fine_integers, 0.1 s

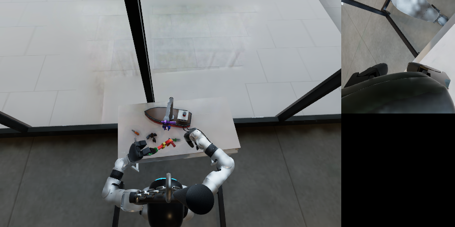R 266 -166 115, -63 -27 -73, 53 54 -66, 31, tips -29 65 132, -26 99 130, -57 44 58. L 221 64 223, 10 -97 -24, 3 -24 97, 24, tips 23 62 121, 23 90 125, 50 34 46. Camera 26 -8 1100, 42 -2 -91, -2 -100 1
26637,-16602,11499,-10701,-23002,7490,3111,-2932,6476,13250,-2580,9931,13033,-5719,4386,5770,22060,6393,22323,18118,985,631,2421,2273,6183,12122,2279,8969,12523,4967,3424,4627

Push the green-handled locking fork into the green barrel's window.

27581,-16239,11220,-11797,-24977,6889,3786,-2924,6547,13238,-2564,9880,13020,-5719,4386,5769,24391,7367,22732,16882,2433,1776,0,2276,6177,12123,2292,9014,12535,4966,3424,4626
